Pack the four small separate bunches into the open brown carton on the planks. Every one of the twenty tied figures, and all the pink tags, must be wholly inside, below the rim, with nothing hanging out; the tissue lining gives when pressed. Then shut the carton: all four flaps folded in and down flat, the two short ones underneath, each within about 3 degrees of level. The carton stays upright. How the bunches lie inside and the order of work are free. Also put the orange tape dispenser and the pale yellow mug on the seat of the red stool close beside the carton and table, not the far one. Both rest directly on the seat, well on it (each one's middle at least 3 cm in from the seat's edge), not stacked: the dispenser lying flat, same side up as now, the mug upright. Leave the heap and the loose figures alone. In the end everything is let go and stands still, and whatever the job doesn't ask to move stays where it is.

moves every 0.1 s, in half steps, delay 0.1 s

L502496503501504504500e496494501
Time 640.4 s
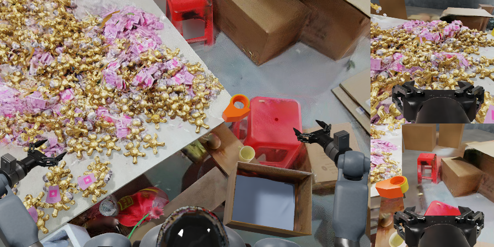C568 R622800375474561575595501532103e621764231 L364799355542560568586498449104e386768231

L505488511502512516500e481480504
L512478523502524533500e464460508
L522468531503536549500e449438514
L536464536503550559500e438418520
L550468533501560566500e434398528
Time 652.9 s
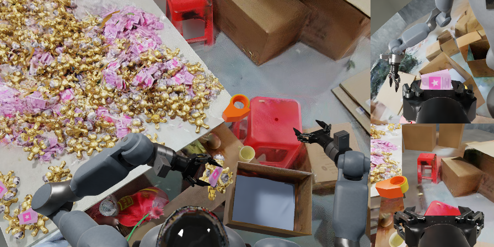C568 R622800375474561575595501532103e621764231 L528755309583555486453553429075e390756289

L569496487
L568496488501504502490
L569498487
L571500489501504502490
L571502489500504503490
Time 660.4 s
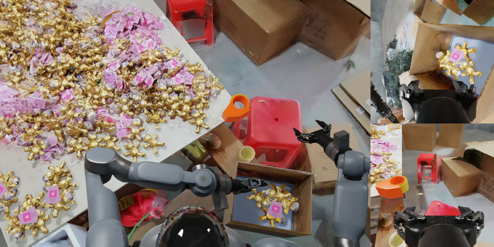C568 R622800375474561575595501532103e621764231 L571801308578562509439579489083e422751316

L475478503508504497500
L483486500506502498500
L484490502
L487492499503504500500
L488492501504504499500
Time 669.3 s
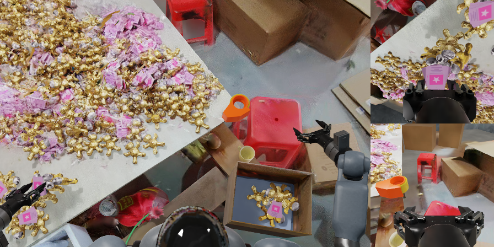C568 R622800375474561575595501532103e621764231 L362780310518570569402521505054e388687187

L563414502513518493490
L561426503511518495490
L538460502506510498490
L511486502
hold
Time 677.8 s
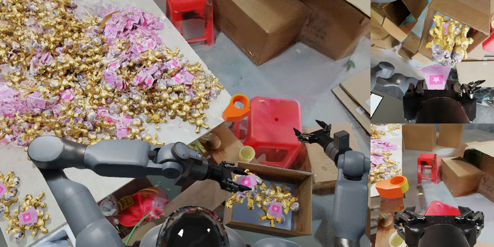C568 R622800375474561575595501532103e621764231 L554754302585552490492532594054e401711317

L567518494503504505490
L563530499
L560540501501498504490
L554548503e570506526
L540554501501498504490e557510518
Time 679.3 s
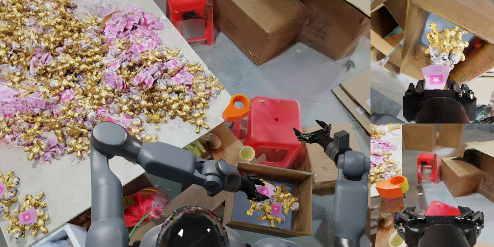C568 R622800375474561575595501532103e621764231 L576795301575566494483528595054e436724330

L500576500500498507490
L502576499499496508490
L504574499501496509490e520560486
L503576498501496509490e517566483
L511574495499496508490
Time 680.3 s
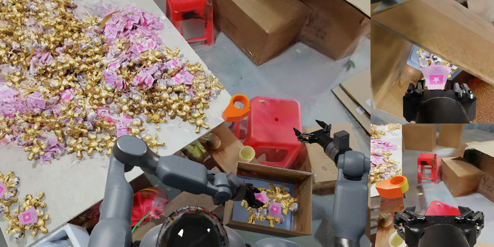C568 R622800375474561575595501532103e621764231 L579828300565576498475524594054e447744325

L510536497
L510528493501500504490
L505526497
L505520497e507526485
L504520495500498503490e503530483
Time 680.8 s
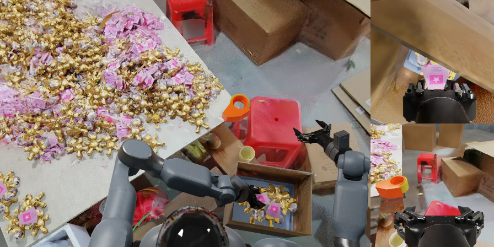C568 R622800375474561575595501532103e621764231 L581834300564577500473523593054e450749323

L505516497
L506516498
L505514497501500502490
L504510495
L504506495
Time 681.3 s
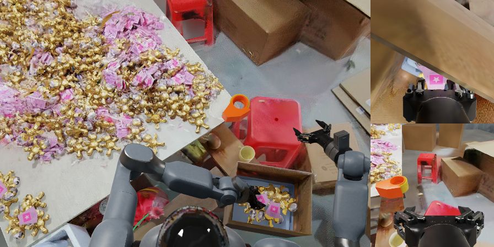C568 R622800375474561575595501532103e621764231 L582838300562578501471522593054e451753321

L500506497
L499504496
L501504494
L501504494
L499502496
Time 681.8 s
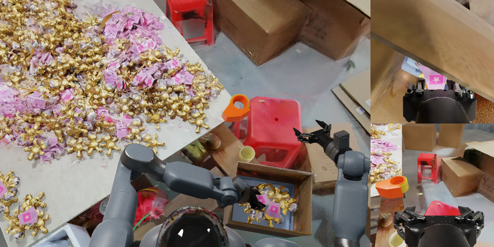C568 R622800375474561575595501532103e621764231 L582838300562578501471522593054e452753321

hold
hold
hold
hold
hold
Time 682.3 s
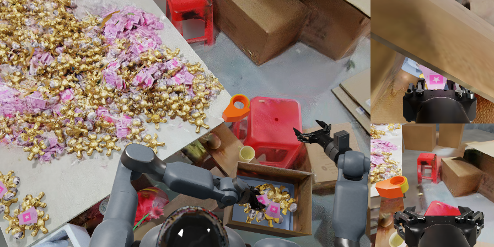C568 R622800375474561575595501532103e621764231 L582839299562578500471522593054e452753320

hold
hold
L500500500500500500530
L500500500500500500530
L500500500500500500526
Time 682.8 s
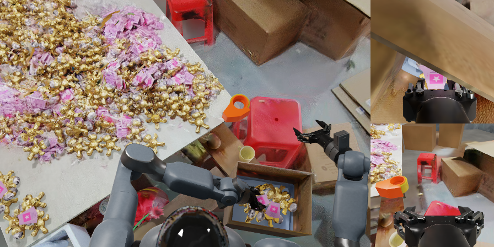C568 R622800375474561575595501532103e621764231 L582839299562578500471522593065e452753320

L500500500500500500509
hold
hold
hold
hold
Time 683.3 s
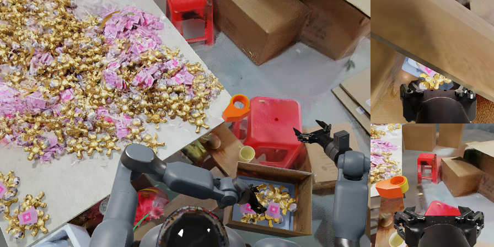C568 R622800375474561575595501532103e621764231 L582839299562578500471522593082e451752321

L500466500500510493500
L503432500500522486500
L493408507499526478500
L485400506499526474500
L457404506499524474500
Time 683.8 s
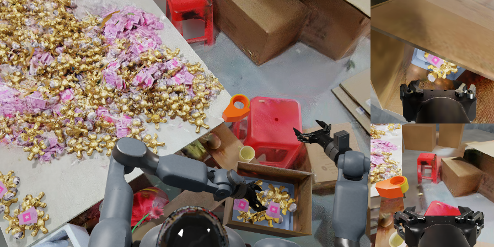C568 R622800375474561575595501532103e621764231 L582828298568572491486525596082e446746324

L441406503497524475500
L425418502496520481500e395458491
L419430504497514485500e398462482
L431442500496510488500
L441452500499508491500
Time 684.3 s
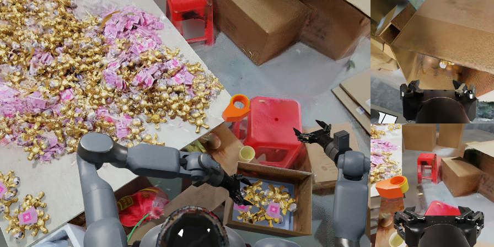C568 R622800375474561575595501532103e621764231 L563806300578557475510529595082e420733323

L459470497498506494500
L473480500
L483488497500502497500
L486488500
L487490499
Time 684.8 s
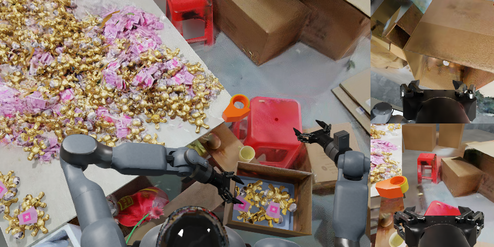C568 R622800375474561575595501532103e621764231 L555800299579554471514529595082e410728320

L488490501500502497500
L487490499
L488492501
L496494501
L500496500
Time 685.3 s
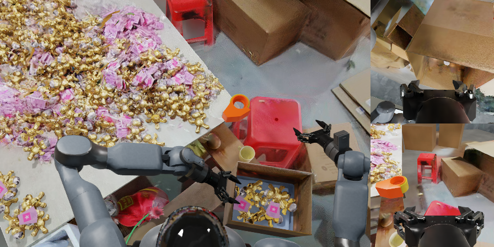C568 R622800375474561575595501532103e621764231 L552798299580553471515529595082e407727319

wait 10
L496500508e496500498
L484500533503496498500e483496490
L464502573507490495500e462494478
L440504605511486495500e443490465
L415506632515482497500e431488451
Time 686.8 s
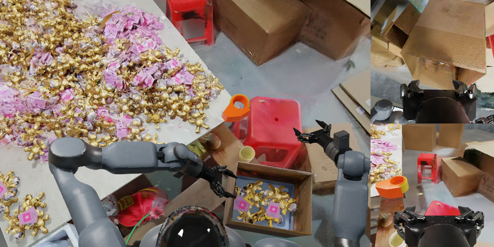C568 R622800375474561575595501532103e621764231 L546798308582552475513526596082e401726315

L386506646518480497500e421484438
L351506656522478499500e412480422
L313510654525478504500e409478408
L279510641526478509500e410474392
L245514618525478514500e415472379
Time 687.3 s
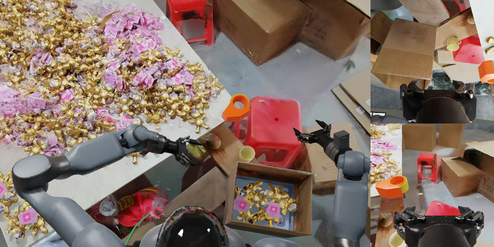C568 R622800375474561575595501532103e621764231 L510800343584554498498507600082e381721296

L214516589524478520500e426468366
L192516551520480525500e436468356
L175516509515480531500e451468348
L169514467510480535500e467468347
L174510419504482536500e481468346
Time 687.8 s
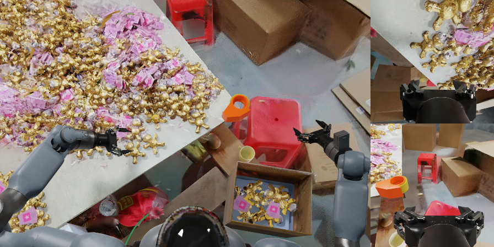C568 R622800375474561575595501532103e621764231 L434804355569569521483487598082e365713261

L187506380497482537500e496468353
L210500346490480537500e509472358
L240496319484480533500e519476368
L278488307484482529500e527478383
L315482310483482524500e531480396
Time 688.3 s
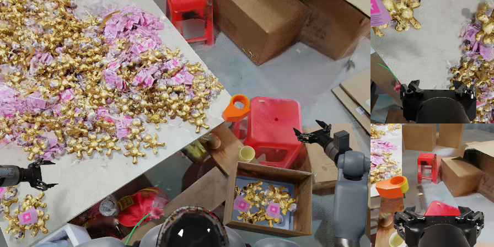C568 R622800375474561575595501532103e621764231 L360805317541589523474487596082e365706225

L355480321484484522500e531484413
L392480346484488516500e530486432
L427484385488490511500e522492452
L459490436493494507500e513496473
L485494476e505498489
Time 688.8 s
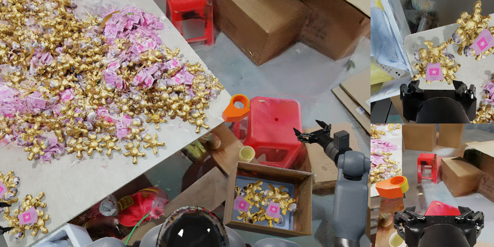C568 R622800375474561575595501532103e621764231 L331801279525596513465496594082e371702206

L496496498
hold
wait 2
L493528505500496497500
L490556507500494493500
L496564505499496491500e479488550
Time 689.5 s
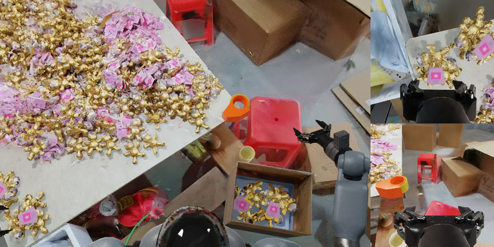C568 R622800375474561575595501532103e621764231 L329802278524596514464496593082e372702206

L498554504e483478544
L501546494498498497500
L503526498
L503522500
L503522505
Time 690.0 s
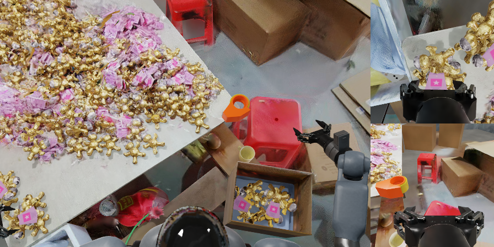C568 R622800375474561575595501532103e621764231 L329814279529595514461498592082e368700215

L507522503e494488522
L505518504e494486522
L504518499
L505516504
L504516502500500497500
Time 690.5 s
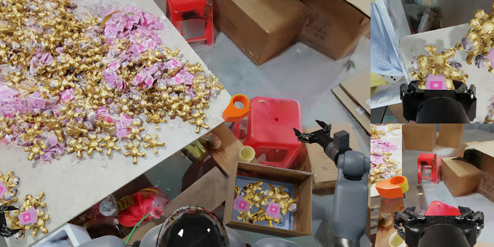C568 R622800375474561575595501532103e621764231 L330819279529595515461497592082e367699218

L504516502
L501510502500500500460
L501504502500500500460
L501502502500500500460
L502502503500500500460
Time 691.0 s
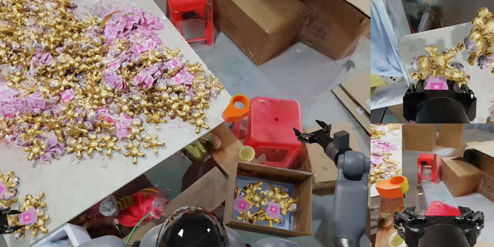C568 R622800375474561575595501532103e621764231 L331821279530594515461498592050e367700219

L502502503500500500460
L502502503500500500460
L501502502500500500460
hold
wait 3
L500462500509496499490
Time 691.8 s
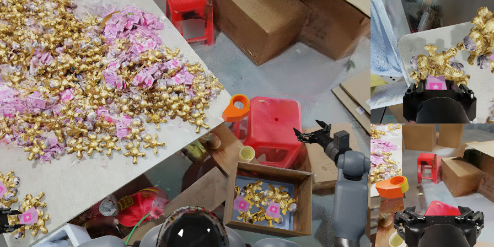C568 R622800375474561575595501532103e621764231 L331821280530594515461497592047e367699218

L500424503518490497490
L494396502523486498490
L500388503526486499490
L501384504526490501490
L500384503522492504490
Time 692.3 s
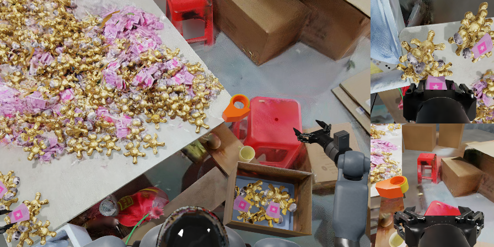C568 R622800375474561575595501532103e621764231 L331801280529590533453483586047e374695204

L511386509522498504490
L519386506520502503490
L539392509517506503490
L553398512514508502490e544492451
L561412510513510501490e540496456
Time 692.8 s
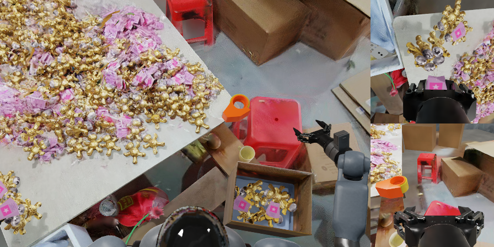C568 R622800375474561575595501532103e621764231 L337773281527584547453469582047e384690190

L564422513513510501490
L539456506508506501490
L512484503
L500496500
L498496497
